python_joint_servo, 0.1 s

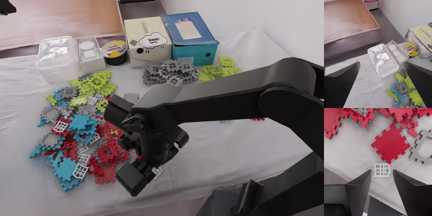R joints 67 89 48 -49 0 11, 93 -114 21, 0 2 -100, 83 -56 -2, 39. L joints 1 70 73 -44 0 1, 353 345 278, 76 2 -65, 1 -100 -1, 86. Camera -97 -156 501, 63 9 -77, 15 -99 1
right.servo_j([1.171, 1.545, 0.841, -0.848, -0.008, 0.190])
right.gripper.move(0.039)
left.servo_j([0.021, 1.223, 1.275, -0.763, -0.002, 0.017])
left.gripper.move(0.086)

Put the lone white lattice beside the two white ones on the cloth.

right.servo_j([1.173, 1.571, 0.815, -0.797, -0.004, 0.188])
right.gripper.move(0.041)
